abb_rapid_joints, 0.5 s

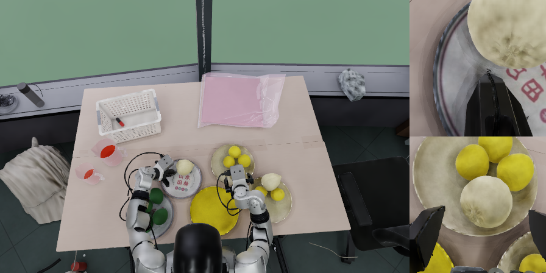R joints -40 -26 -2 -17 88 87 -69, 338 -146 89, 71 0 -71, 14 -98 14, 82. L joints -60 35 -28 47 -13 30 -59, 382 125 16, 32 -58 -75, -77 -62 15, 0. Camera 22 -19 1097, 44 1 -90, 0 -100 -1
T_ROB_R: MoveAbsJ [-40.4,-26.4,-2.2,-17.0,88.1,86.9,-68.6], vmax, fine, tool0;
T_ROB_R: g_MoveTo 81.7;
T_ROB_L: MoveAbsJ [-59.9,35.0,-28.0,46.9,-13.5,30.1,-58.5], vmax, fine, tool0;
T_ROB_L: g_MoveTo 0.0;

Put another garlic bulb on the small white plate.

T_ROB_R: MoveAbsJ [-39.9,-30.2,3.5,-14.7,84.7,78.1,-64.0], vmax, fine, tool0;
T_ROB_R: g_MoveTo 82.7;
T_ROB_L: MoveAbsJ [-58.5,34.8,-28.6,47.0,-13.1,31.2,-57.9], vmax, fine, tool0;
